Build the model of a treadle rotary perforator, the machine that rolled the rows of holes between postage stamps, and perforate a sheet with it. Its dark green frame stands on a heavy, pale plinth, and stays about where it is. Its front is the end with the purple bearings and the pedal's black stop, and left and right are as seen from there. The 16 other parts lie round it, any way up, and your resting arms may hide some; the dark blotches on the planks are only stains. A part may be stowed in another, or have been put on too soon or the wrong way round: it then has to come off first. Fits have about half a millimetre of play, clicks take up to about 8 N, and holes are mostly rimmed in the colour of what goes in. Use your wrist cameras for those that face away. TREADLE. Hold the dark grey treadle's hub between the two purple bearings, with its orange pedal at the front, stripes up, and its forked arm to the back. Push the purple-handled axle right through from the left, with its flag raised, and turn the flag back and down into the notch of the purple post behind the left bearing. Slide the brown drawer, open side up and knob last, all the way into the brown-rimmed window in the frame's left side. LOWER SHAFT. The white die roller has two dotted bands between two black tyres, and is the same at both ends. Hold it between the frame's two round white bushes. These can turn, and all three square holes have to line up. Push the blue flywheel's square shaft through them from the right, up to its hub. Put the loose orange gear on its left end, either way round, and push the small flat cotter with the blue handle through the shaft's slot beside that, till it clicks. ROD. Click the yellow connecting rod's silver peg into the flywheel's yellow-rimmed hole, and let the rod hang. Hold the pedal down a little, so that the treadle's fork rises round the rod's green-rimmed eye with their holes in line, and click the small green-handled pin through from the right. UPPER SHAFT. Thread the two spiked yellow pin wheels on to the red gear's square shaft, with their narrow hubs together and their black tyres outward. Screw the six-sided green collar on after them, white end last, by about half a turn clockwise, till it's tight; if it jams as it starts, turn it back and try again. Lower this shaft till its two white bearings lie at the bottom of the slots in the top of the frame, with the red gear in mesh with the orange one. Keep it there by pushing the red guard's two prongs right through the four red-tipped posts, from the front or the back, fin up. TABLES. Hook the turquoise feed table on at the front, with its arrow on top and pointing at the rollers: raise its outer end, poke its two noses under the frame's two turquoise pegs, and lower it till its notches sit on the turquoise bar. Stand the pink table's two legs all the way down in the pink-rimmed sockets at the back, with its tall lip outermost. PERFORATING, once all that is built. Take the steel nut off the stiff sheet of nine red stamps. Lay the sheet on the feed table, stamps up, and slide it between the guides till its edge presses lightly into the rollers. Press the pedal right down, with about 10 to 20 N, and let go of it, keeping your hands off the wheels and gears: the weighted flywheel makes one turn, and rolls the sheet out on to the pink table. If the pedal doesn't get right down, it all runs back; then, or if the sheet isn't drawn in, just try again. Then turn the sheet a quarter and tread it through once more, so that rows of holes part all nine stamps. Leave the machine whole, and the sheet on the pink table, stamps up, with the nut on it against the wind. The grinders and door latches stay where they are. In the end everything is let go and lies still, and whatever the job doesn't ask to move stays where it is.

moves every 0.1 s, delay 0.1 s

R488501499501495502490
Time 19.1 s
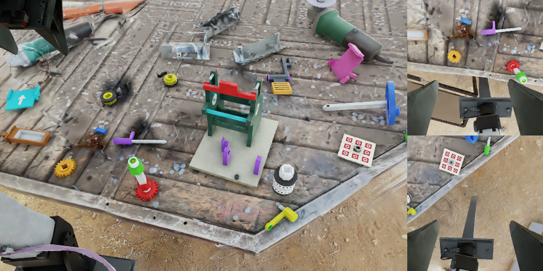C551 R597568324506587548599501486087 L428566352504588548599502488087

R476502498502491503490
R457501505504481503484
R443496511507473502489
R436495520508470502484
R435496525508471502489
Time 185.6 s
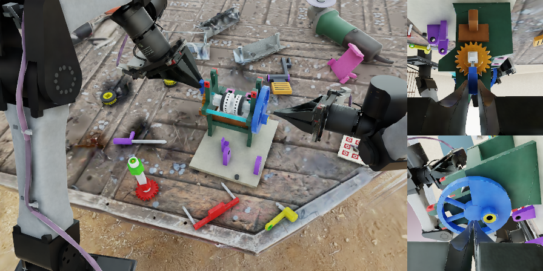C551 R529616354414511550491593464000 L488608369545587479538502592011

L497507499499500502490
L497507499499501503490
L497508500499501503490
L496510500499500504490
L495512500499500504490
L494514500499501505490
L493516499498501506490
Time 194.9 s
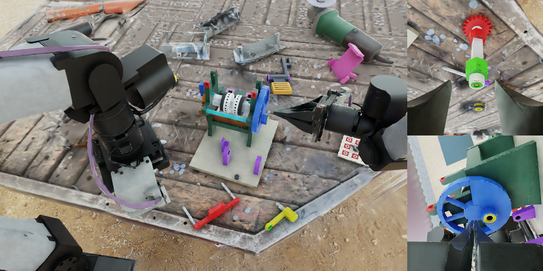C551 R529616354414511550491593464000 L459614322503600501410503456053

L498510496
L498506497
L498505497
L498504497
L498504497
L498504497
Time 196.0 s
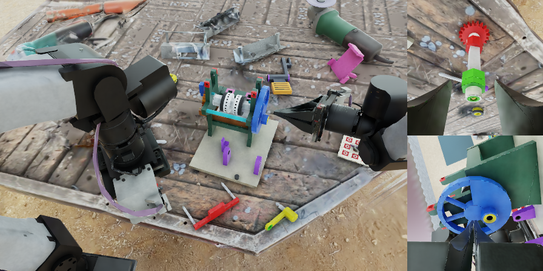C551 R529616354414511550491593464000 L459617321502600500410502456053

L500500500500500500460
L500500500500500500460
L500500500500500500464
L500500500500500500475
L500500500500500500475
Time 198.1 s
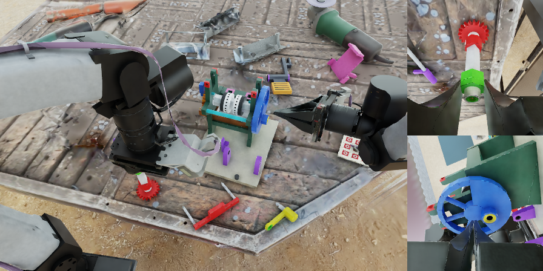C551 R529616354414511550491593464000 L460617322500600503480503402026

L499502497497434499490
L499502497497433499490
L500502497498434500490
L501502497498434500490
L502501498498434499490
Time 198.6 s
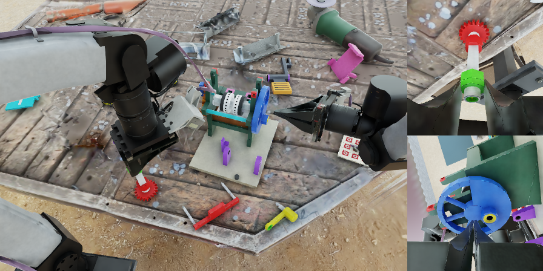C551 R529616354414511550491593464000 L460617323498600503556503417026

L502501500498434499490
L502501501498434499490
L502501501498435500490
L502501501499435500490
L502501501500435500490
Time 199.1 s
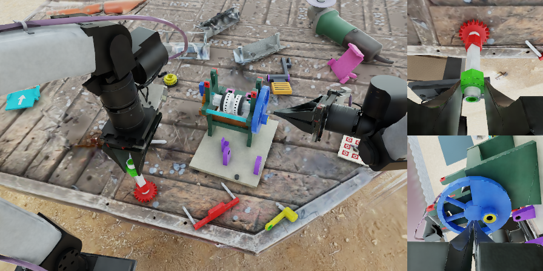C551 R529616354414511550491593464000 L459616323497600500598503482026

L499501501500434501490
L497501501500434501490
L496501501500434501490
L496501501500434502490
L496501501499434502490
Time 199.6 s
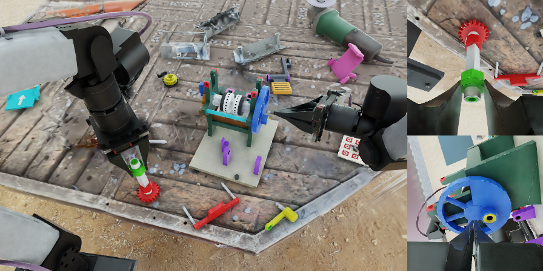C551 R529616354414511550491593464000 L459616323498600499587502550026

L496501501499434502490
L496501502499434501490
L495501503500451502490
L495501504500469502490
L494502503500483502490
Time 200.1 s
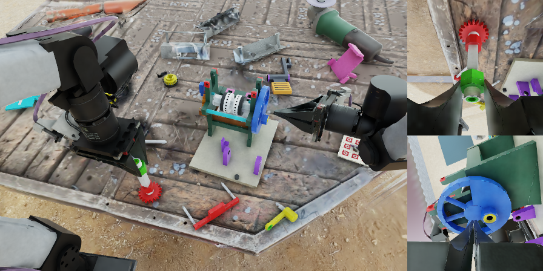C551 R529616354414511550491593464000 L459616323499600497526503596026

L493502502500491502490
L492502501500494503490
L492502500500496503490
L492502501500497503490
L492502501501498503490
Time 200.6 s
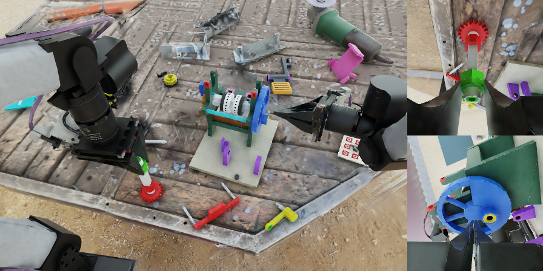C551 R529616354414511550491593464000 L460616323500600496517503598026

L492502501501498503490
L493502501501499503490
L493502501501499503490
L493502501500499503490
L493502501500499503490
L494502501501500503490
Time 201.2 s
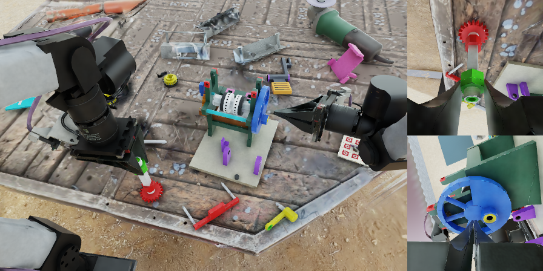C551 R529616354414511550491593464000 L459616323500600497516503599026

L494502501501500503490
L494502501501500503490
L502500500501501500490
L510498499500502496490
L505499499500501498531
L498500499500500501531
L499500499500505501526
L501498500501511500500
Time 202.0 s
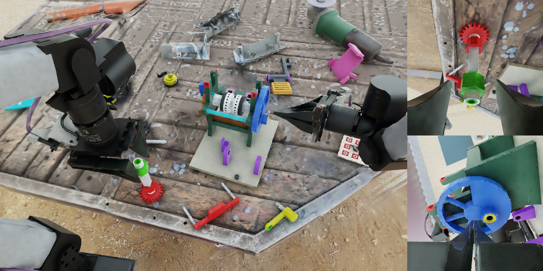C551 R529616354414511550491593464000 L459616323500600496515504599055

L504498500501523499500
L505498500501534498500
L505497500502543498500
L506494502503549497500
L507491504504552497500
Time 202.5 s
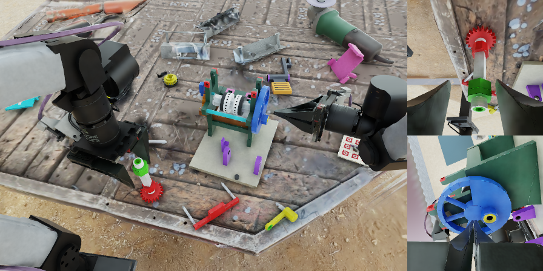C551 R529616354414511550491593464000 L458618322497600494537506593056

L508491506504554497500
L509491506505555497500
L508491505504555497500
L508491505504554496500
L508492506504554496500
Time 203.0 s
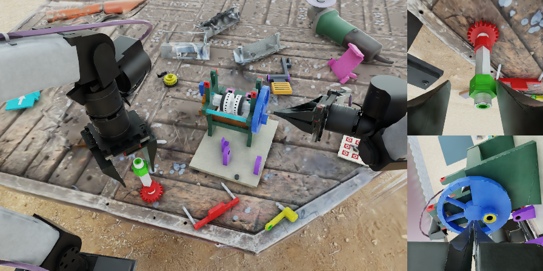C551 R529616354414511550491593464000 L459618321495600497586506551056

L508492506504555497500
L508492507504555497500
L508492508504554497500
L508492508504554497500
L509492508503553496500
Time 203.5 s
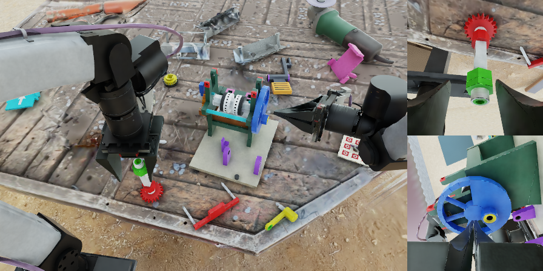C551 R529616354414511550491593464000 L460618320495600499600505498056

L510493509503551496500
L510493509503542496500
L510493509503534496500
L510492509503523496500
L511492509503515496500
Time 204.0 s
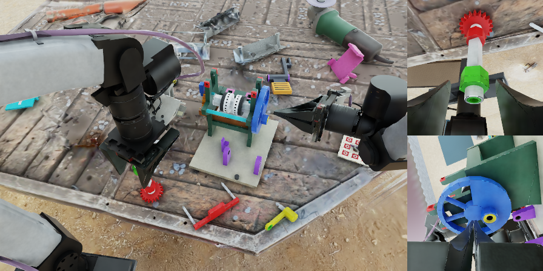C551 R529616354414511550491593464000 L460618320496600501584504446056

L511492508503510496500
L512492508503507496500
L512492508502506495500
L512492508502505495500
L510495505501504496500
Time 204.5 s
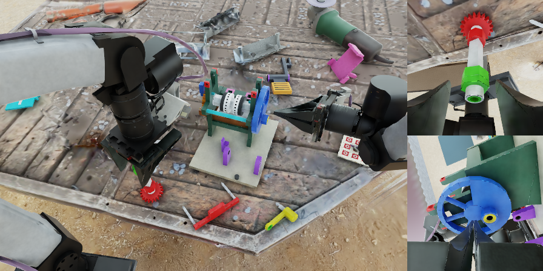C551 R529616354414511550491593464000 L460617321497600502580504440056

L507498502500503497500
L505499500
L503499499
L502499499
hold
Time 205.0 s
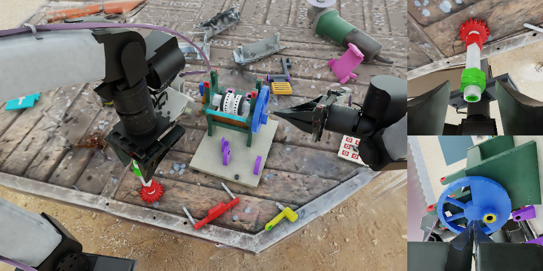C551 R529616354414511550491593464000 L462616322499600503578503437056

hold
hold
hold
L500500500501500500460
L500500500501500500460
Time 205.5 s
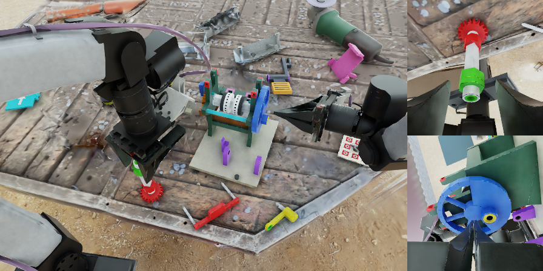C551 R529616354414511550491593464000 L462616322500600503578502437047

L500500500500499501462
L499500500500499501473
L499500500500499500473
L499500500500499501473
hold
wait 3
